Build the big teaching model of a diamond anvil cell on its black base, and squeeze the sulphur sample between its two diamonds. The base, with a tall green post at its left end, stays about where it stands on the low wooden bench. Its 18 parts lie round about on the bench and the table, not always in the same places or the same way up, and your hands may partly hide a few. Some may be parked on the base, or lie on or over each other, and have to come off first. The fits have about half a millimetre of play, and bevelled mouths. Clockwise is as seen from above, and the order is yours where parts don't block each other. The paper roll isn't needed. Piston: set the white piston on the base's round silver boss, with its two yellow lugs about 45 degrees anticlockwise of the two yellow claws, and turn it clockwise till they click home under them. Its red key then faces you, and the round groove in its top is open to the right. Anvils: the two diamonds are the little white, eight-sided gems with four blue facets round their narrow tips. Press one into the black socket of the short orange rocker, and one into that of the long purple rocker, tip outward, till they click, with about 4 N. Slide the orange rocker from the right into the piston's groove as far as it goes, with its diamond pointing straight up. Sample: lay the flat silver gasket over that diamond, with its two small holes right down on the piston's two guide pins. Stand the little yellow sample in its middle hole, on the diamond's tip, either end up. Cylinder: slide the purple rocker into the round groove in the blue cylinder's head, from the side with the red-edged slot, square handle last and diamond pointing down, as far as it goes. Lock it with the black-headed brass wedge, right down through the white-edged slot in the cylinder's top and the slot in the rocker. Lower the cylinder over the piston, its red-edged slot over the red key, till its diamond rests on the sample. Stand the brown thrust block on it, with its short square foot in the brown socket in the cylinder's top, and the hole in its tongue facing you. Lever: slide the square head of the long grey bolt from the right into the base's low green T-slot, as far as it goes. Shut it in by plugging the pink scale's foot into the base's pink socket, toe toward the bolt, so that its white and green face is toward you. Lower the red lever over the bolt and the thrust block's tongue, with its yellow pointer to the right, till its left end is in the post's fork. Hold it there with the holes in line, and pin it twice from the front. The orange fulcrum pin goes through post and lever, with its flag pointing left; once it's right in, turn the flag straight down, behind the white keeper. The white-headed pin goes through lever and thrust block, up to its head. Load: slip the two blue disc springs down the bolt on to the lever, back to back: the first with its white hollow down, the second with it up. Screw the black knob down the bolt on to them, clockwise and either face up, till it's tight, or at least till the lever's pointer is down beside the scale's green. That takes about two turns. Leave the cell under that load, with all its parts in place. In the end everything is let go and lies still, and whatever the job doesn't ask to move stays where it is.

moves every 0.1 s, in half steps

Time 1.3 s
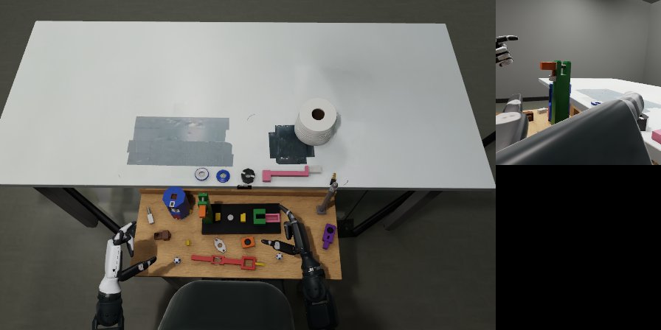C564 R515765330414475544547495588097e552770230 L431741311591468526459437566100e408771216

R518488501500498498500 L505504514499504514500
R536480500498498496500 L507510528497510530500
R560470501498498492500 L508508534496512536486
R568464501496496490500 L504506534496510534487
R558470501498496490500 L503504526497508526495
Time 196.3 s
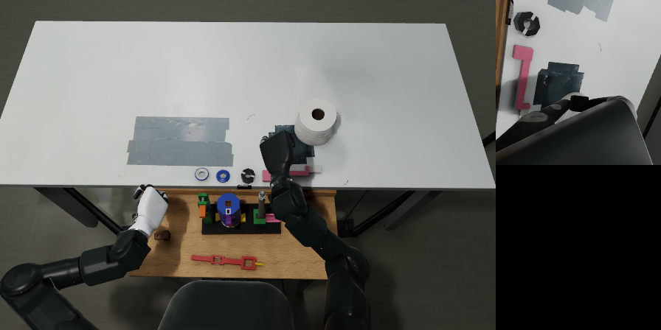C564 R514730372490580560478440577016e559736293 L426759341470592526567501574083e372718280

R432510453475502529490
R434514451477500529490
R452510466485498521490
R456514464485498519490
R456526456479500519490
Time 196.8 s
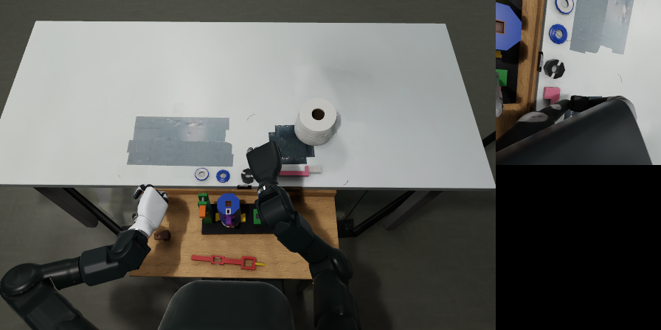C564 R502733362475585546489450586016e549740293 L426759341470592526567501574083e372718280

R456526456479498519490e453528484
R454530456481496517490e453530478
R454536450479494519490
R452540446477494517490
R458540446479494515490
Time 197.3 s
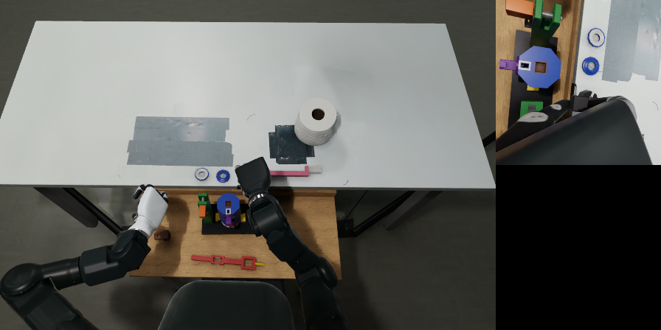C564 R492740351462588529492465593016e541745289 L426759341470592526567501574083e372718280

R458538446479494515490
R470536451482494511490
R497522476490498502490e524498501
R495514482492498504490
R489518476490496504490
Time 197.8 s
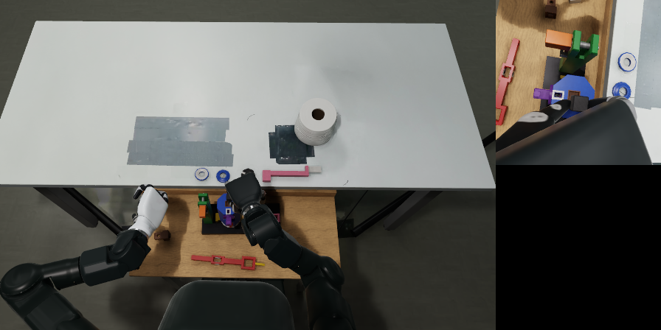C564 R485747341453587516490477597016e545745289 L426759341470592526567501574083e372718280

R491516476492496504490
R493516480494498504490
R497512486494500504490
R498514490
R498514496
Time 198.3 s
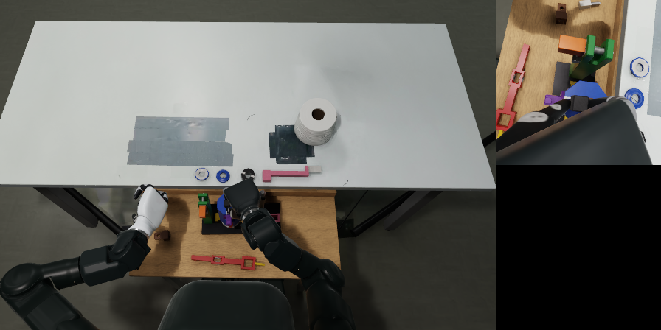C564 R483750338451586512489480597016e545746287 L426759341470592526567501574083e372718280

R500516496e479524475
R498518496e471530469
R494520492496500502490
R494516492
R500504500e490508490
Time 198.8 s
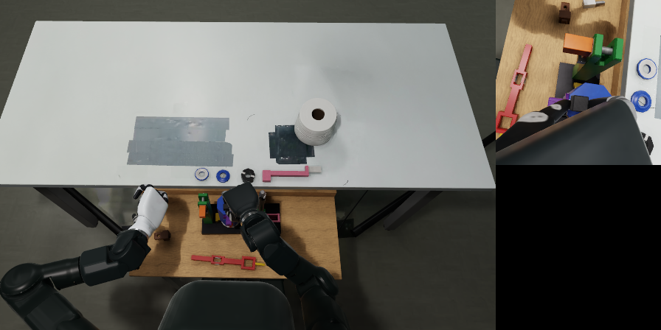C564 R483753337451586511488481598016e542750283 L426759341470592526567501574083e372718280

Re492506492
hold
hold
hold
hold
R506506502502500502490
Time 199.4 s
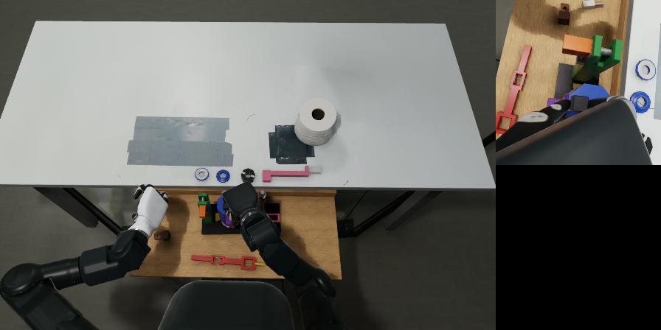C564 R482753337450586511488481598016e541751283 L426759341470592526567501574083e372718280

R508510504504498502490
R510516504506498504490e493526468
R508512502e489522472
R502512494
R494504492
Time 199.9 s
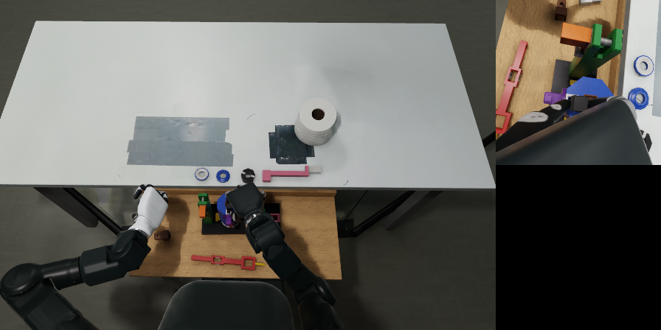C564 R485755338448585513489478597016e541755278 L426759341470592526567501574083e372718280

R496500498
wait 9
R500506500
R498512500
R498518498500502498490
R500520498e479514481
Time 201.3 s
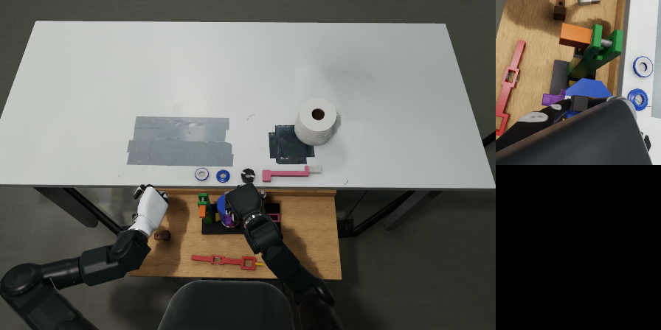C564 R484756338449585514488477597016e540755277 L426759341470592526567501574083e372718280

R498520498e479514479
R498520496
R500520496
R502520498
R502526498496500498490
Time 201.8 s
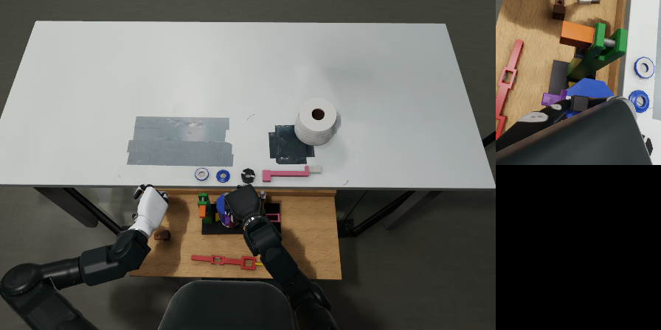C564 R483758338448584516489475596016e538757274 L426759341470592526567501574083e372718280

R500500500500500500490
R500500500
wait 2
R504506496
R508510494494502500490
R510510494494502500490
R508516496
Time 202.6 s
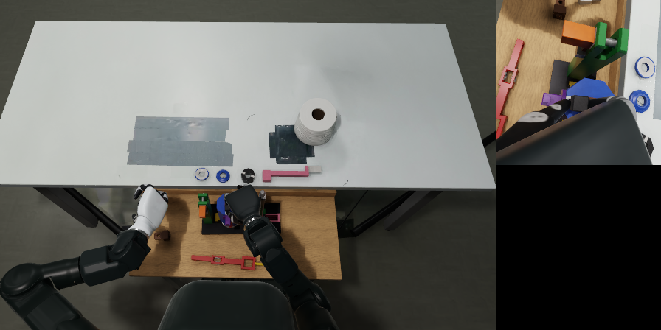C564 R483758338448584515489475596016e538758274 L426759341470592526567501574083e372718280

R506520496
R506526496
R506530496
R506532496494500498490
R500500500500500500490
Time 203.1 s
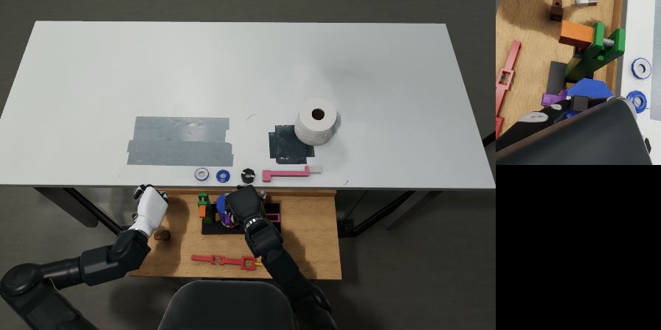C564 R483758339446583517490473596016e538758273 L426759341470592526567501574083e372718280

hold
hold
R502504500
R502504500
R504498500496500496490
R504492498492500492490
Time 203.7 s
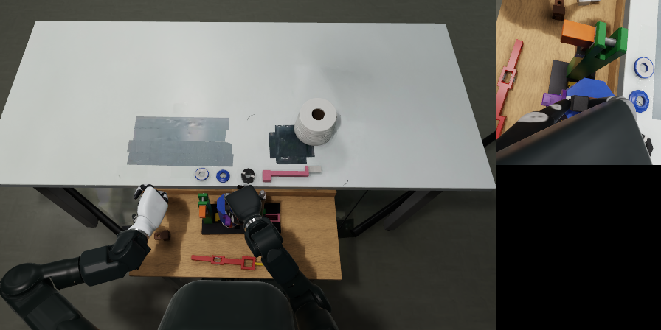C564 R484759338448584515489476596016e538758273 L426759341470592526567501574084e372718280

R504496500494500494490
R502500504
R502506504
R502508502
hold
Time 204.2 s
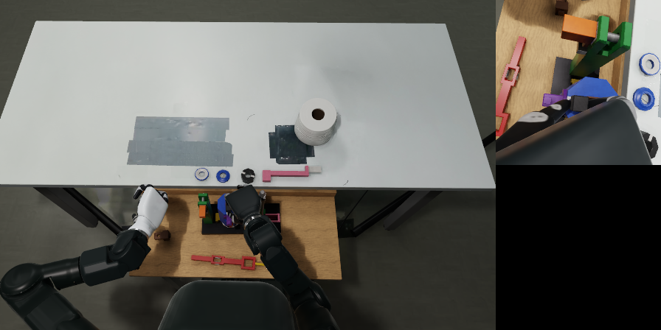C564 R484760338450585513488478597016e538757274 L426759341470592526567501574084e372718280

hold
hold
hold
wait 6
R500504498
R500510498
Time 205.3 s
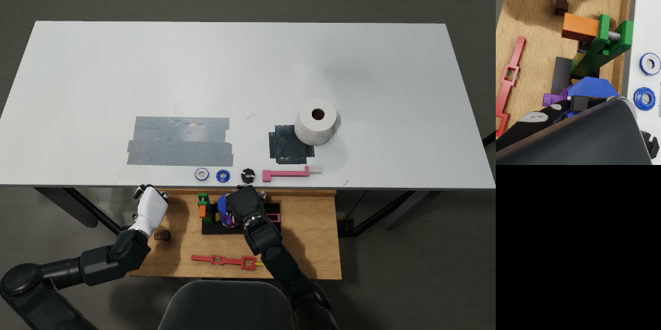C564 R484760338449585513489478597016e538757274 L426759341470592526567501574084e372718280

R500512498
R500512498
R500514498
R502514496
R502514494
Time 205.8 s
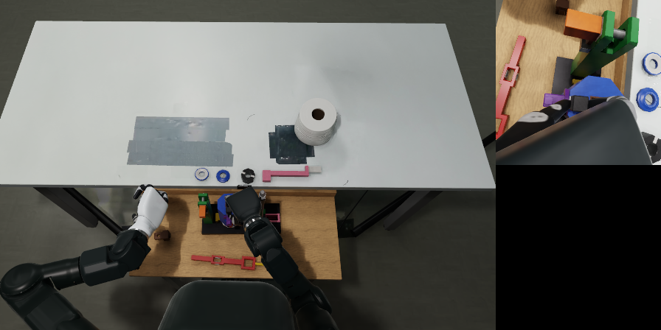C564 R484762338449585514489478597016e539758272 L426759341470592526567501574084e372718280

R502510496
R502504498
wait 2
R500506498498500498490
R500508496
R500508498
R500508498
R500506498
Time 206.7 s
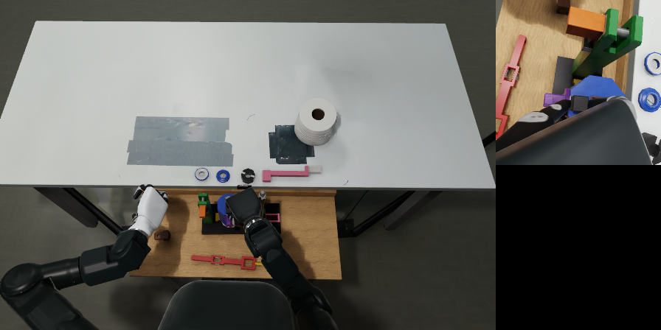C564 R484763337449585514489478597016e539759272 L426759341470592526567501574084e372718280

R500506498
R502506498
R502506498
R502506498
R500506498
R498498500
R494488504500500500490
R494488504500500500523
R496490504502500502523
R498490504502500502515
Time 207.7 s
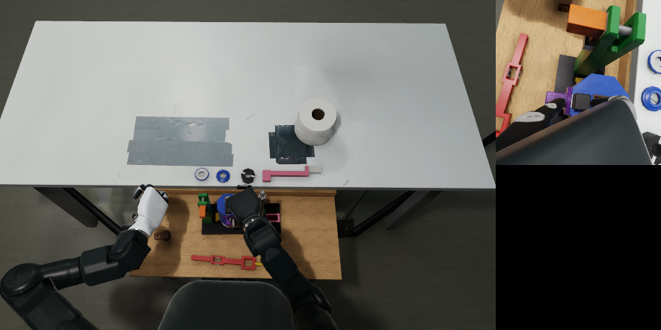C564 R484764337450586512488480597027e538758273 L426759341470592526567501574084e372718280

R496488506504500504505
R496486506
R496486504
R496488504
R496492502
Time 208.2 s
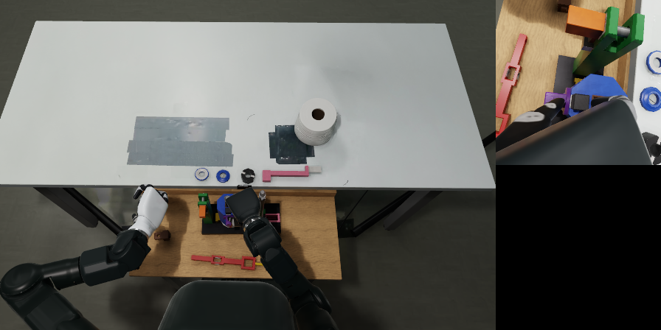C564 R484763337450586513488479597028e538758273 L426759341470592526567501574084e372719280

R498494502
hold
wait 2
R498472498 L500520494494494490500
R498446496 L499538486489488482500
R500422502 L497548484487484479460e505556472
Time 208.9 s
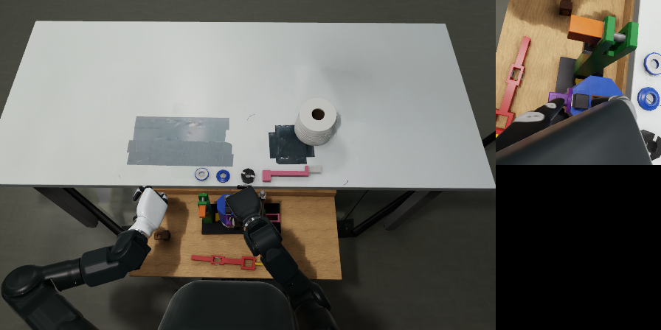C564 R484758337450586512488480597028e539756276 L426762340475594522563499577075e372721279

R504414506502496500500 L497552482487486477460e504564466
R504424506 L497548482487488481477
R551434526505496488500 L495546480487488483500
R578438535505496488500 L497542484489488482500e509550468
R581444530502494490500 L497542486491486480500e510556463
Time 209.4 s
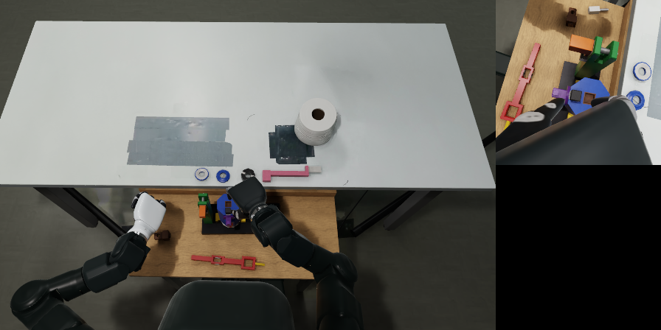C564 R488744337449586506481482597028e554740291 L426770337489599512554495584043e374732272

R583452528500494490500 L499548482489488480500
R583456526500494490500 L497548480487488481500
R583462522498494492500 L495544484487488481500e514548461
R585470522496494492500 L495540488489486480500e520556459
R589476520496496492500 L499548484489486480500
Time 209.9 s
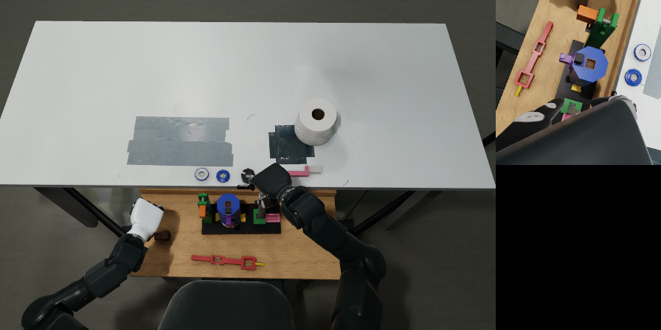C564 R505735340453588498472487595028e569729294 L427779335505600504545494589043e377743264

R587478518498496492500e582440492 L499548482489488480500
R589488516498494492500e587438484 L497546482487488481500
R599496516497496488500 L493542486489486482500e528550461
R601502513496498490500 L495542488489486482500e536556456
R592512508494494492500e571454467 L501548484489486478500
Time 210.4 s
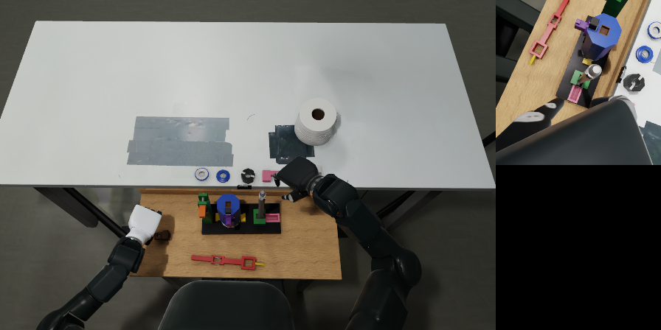C564 R523733342458590492463491592028e585719290 L427787332521598497535496593042e381752257

R586520506496494492500e568454465 L501548484487488481500
R586522504496498490500 L499542488489490484500
R562512503496502494500 L498526494494492490500e537538474
R544516500496500496500 L500520496496494492500e543544474
R536520498496496496500e527474483 L506522496496494492500
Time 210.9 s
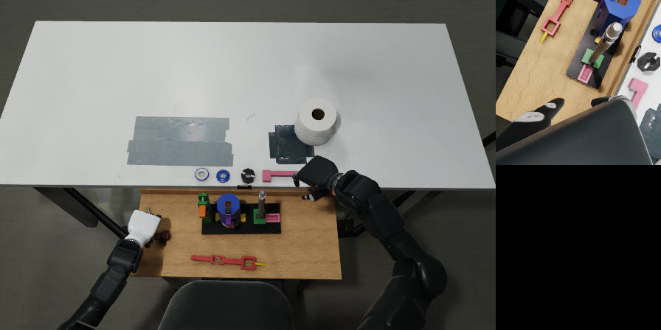C564 R536737343462592487458495591028e594714285 L427794331531595493529498596042e387759252

R534520496e527470483 L502524496496496494500
R538514500 L502520496
R528502503500500498500 L500514498498498498500e527524487
R520506499 L502508498e531524487
R516508499498498498500 L504506496
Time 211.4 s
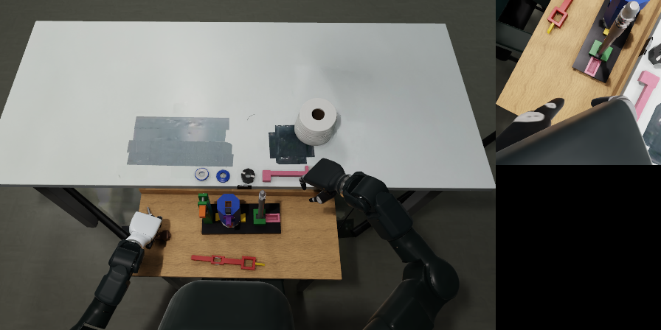C564 R541740342463592486457497590028e598710282 L428796331533594492528499596042e392763250

R516510499e512484493 L502504496
R516512499e512482493
R518508499
R512500501 Le514510493
R506500500 Le514510493
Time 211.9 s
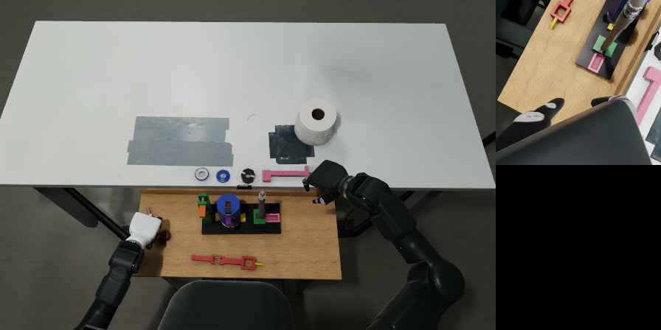C564 R544742342464592485457498590028e600709281 L428797330533594491528499596042e393764249

hold
hold
hold
hold
hold
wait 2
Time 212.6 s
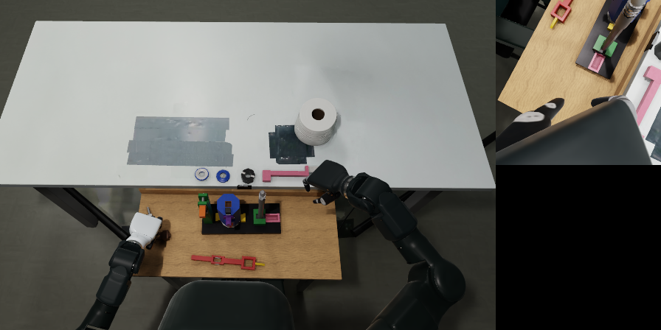C564 R544742342464592485457498590028e600708281 L428797330533594491527499596042e395765249

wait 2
L500500500500488504500
L500500498502474508500
L510496500502468506500
L518494501502470504500e584540502
L516494503502470504500e596540502
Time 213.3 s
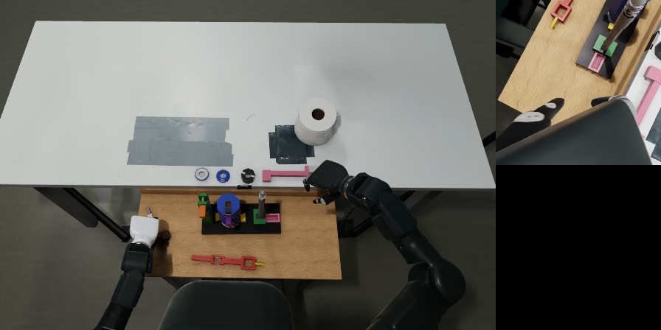C564 R544742342464592485457498590028e600708281 L425798331525597497507501600042e403769249

L520496503502468500500
L518508499502482498500
L514512501504494496500e550516490
L506514500e545514486
L506518496
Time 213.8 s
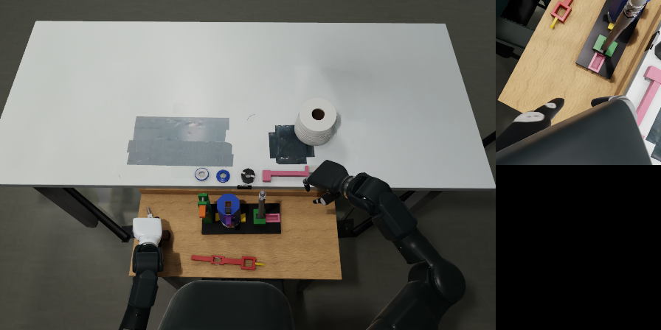C564 R544742342464592485457498590028e600708281 L428799332525597503493499600042e419775248

L506518498
L502516500e528506493
L500514500e532508493
L504510500
L504504500
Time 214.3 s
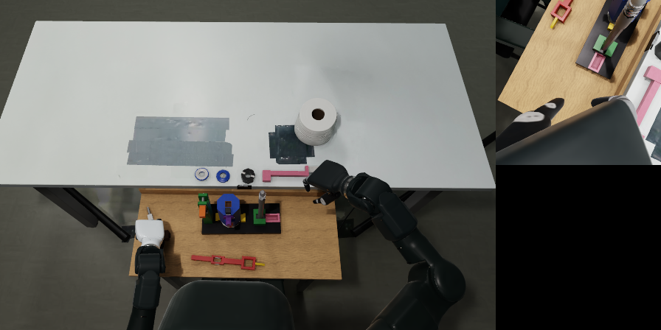C564 R544742342464592485457498590029e600708281 L428803331525597502493500600042e423776246

hold
L500498504500500500467
L500498502500500500467
L500498502502502500489
L500498502500500500489
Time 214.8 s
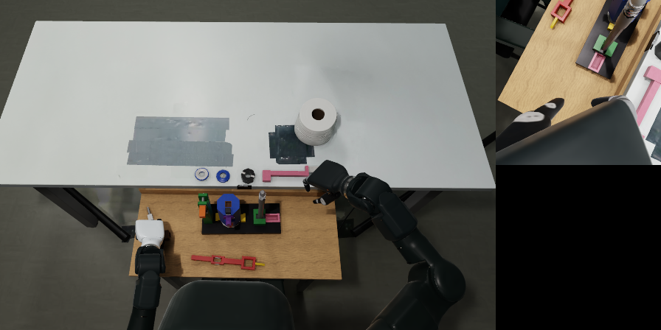C564 R544742342464592485457498590029e600708281 L428803331525597502493500600021e424776246

L500498502500500500489
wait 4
L498474502502502502490
L498448506
L504432508513512513490
L512428509523522521490
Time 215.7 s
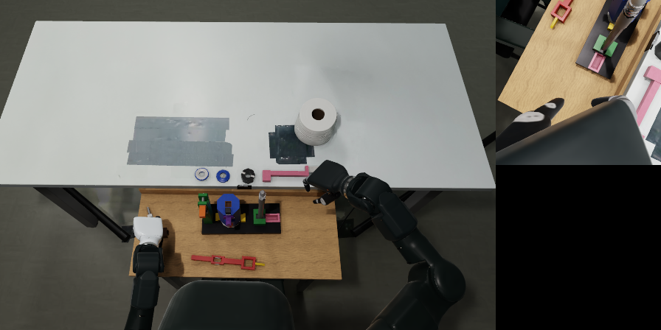C564 R544742342464592485457498590029e600708281 L429794332521598505498495600021e422775248

L522434505523526525490e497502488
L524440503521524525490e501502488
L528440505523524523490
L534440504523526523490
L532438507521526523490
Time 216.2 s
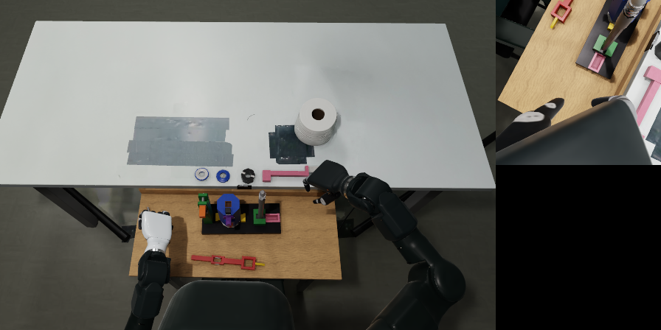C564 R544742342464592485457498590029e600708281 L434781333502598521521479595021e420775246

L531436511521524525490
L533436511523524525490
L537434510523526525490
L534438508523526525490e455482526
L533438511523526525490e445478532
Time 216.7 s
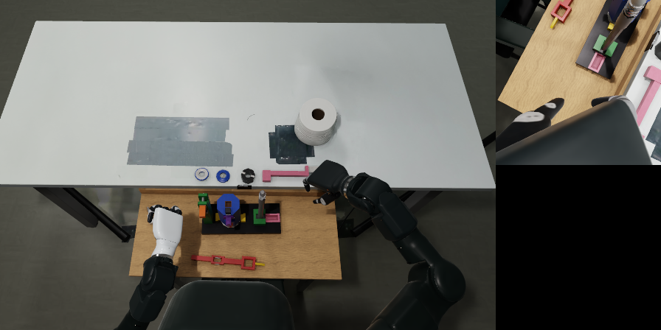C564 R544742342464592485457498590029e600708281 L440768335488591539545470584021e414773250

L533438511523526525490
L535436510525526525490
L538438510523526525490
L540442510523524525490e452464550
L543442512523524525490e451458558
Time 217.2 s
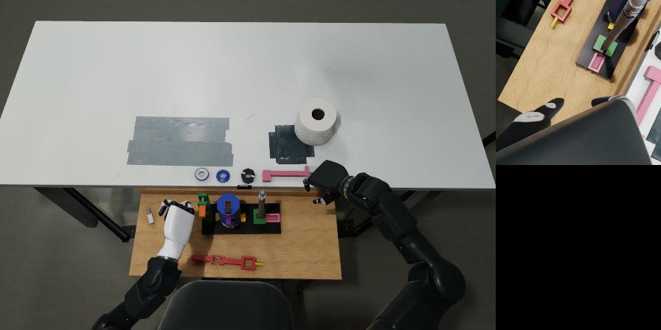C564 R544742342464592485457498590029e600708281 L448755338480579558567468567021e405768258

L545442514525526525490
L547446516525526525490
L549454516523526525490e472460555
L555466518521524525490e477458557
L557468519523524527490
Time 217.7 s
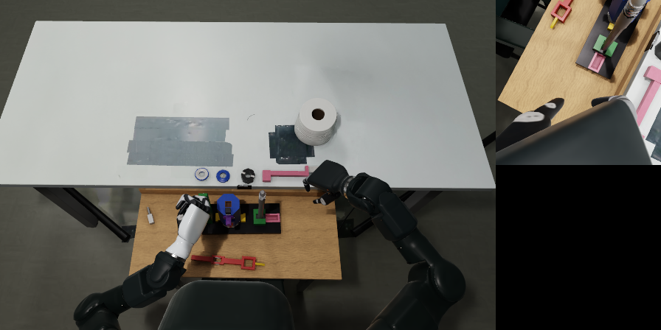C564 R544742342464592485457498590029e600708281 L459745342480562576586474545021e399759270

L563480519523524525490
L563492519523524525490
L563508519521524525490e500474538
L563514519521524523490e500472538
L559522519521524525490
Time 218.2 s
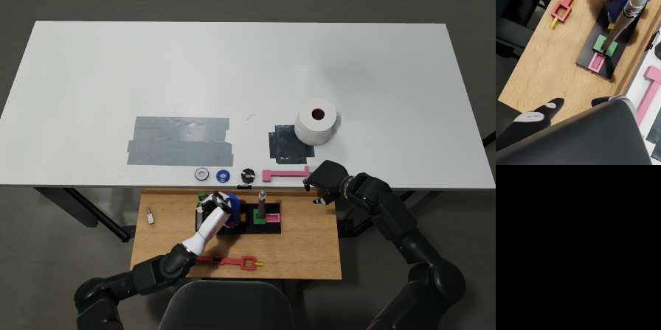C564 R544742342464592485457498590029e600708281 L472745346485544589596485524021e399754278

L553526518521522523490
L533518513513514515490
L522522509511512512490
L522522505513514511490
L518530505511512512490e495482518
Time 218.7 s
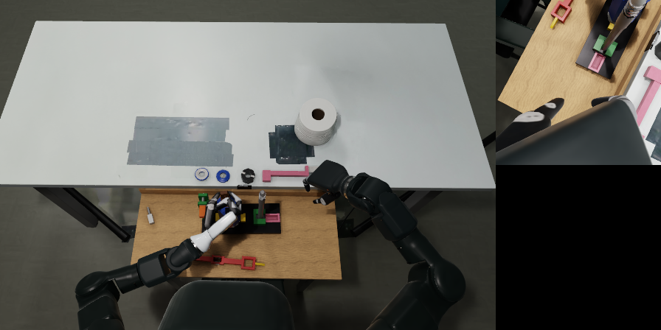C564 R544742342464592485457498590029e600708281 L480751350493529595600498508021e400752281

L512524503508510510490e495480520
L506516504506506508490
L500512502
L502512498
L504514496
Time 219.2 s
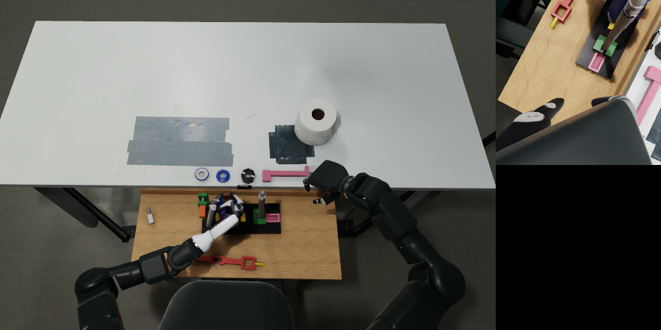C564 R544742342464592485457498590029e600708281 L481755351495525597600502505021e399750283

L504516496502504500490
L506516496e500496504
L504512498e498494506
L502504498
L500496500
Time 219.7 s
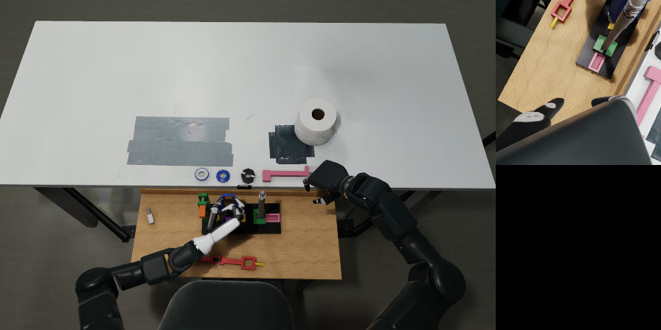C564 R544742342464592485457498590029e600708281 L482758350497525597600503503021e400750284

L500496500
L500496500
L500496500
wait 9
L496504498500500502490
L494510498
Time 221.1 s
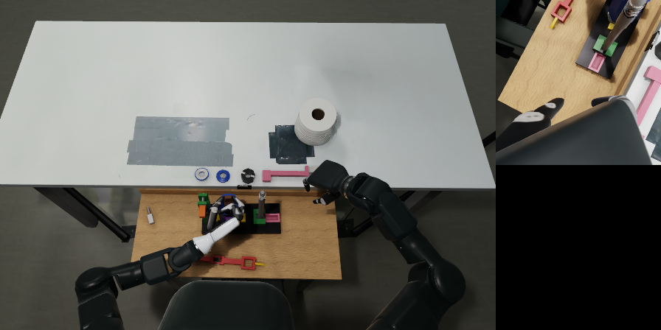C564 R544742342464592485457498590029e600708281 L482758350497525597600503503021e399750284

L494512498500500504490
L496508498
L498506498
L500504498
L500504498
L502504498
L502504498
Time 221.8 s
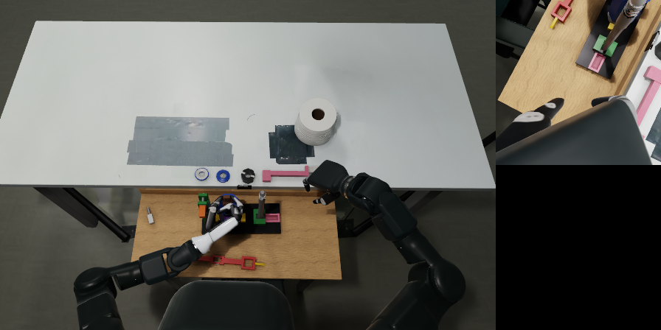C564 R544742342464592485457498590029e600708281 L481758351496525597600503503021e399750283

L500504498
hold
hold
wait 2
L502502498500502500490
L504504498498504502490
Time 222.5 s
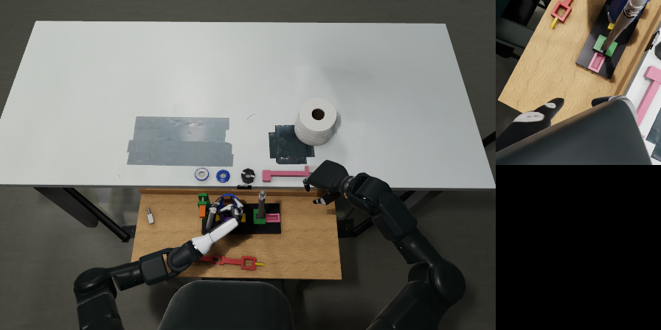C564 R544742342464592485457498590029e600708281 L481759350497525597600504502021e399750283

L502510498
L502512498
L502512500
L502506498
hold
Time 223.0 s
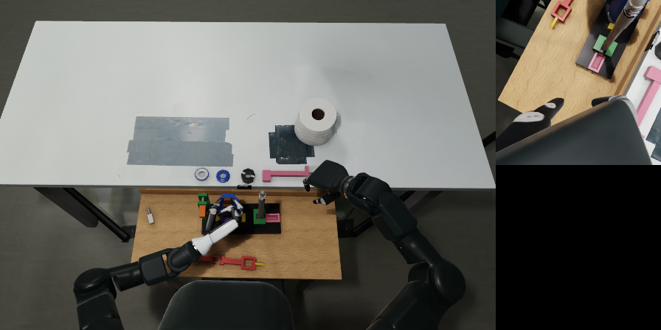C564 R544742342464592485457498590029e600708281 L481761350497525597600506502021e399750283

hold
hold
L502502500500502498522
L502502500500502498522
L502502500500500500514
hold
